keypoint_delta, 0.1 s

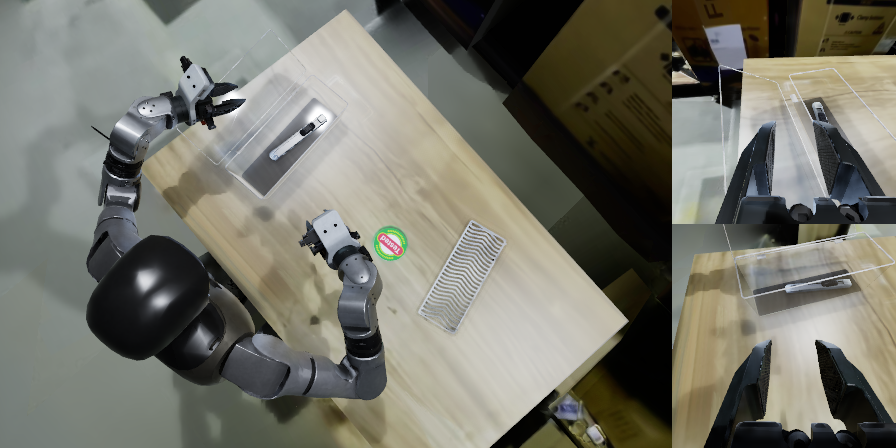R -32 892 149, -45 55 70, 85 1 53, 34. L -188 874 392, 79 43 44, 51 -7 -86, 29. Camera 1027, 0 99 16, 100 0 0

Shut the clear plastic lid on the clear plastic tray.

R500500500496500498503500503 L462495505502488503508489495
